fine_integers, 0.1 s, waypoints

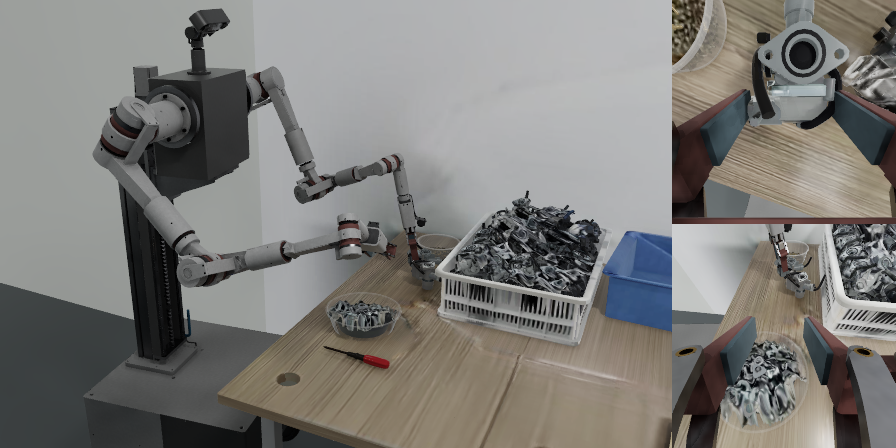R 638 -160 227, 2 82 -57, 100 -3 0, 44. L 649 250 65, 20 5 -98, 28 -96 1, 66. Base. Head 0 54. Camera 1037 -1708 892, -30 89 -34, 95 32 0
63828,-15989,22716,-16666,-16230,-8673,4381,64856,25003,6485,-30691,-4427,-3253,6562,0,0,0,0,9498

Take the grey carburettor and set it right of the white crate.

63895,-15969,22769,-16672,-16257,-8693,4424,64382,24844,7485,-30700,-4450,-3306,2512,-2,1,-5,0,9488
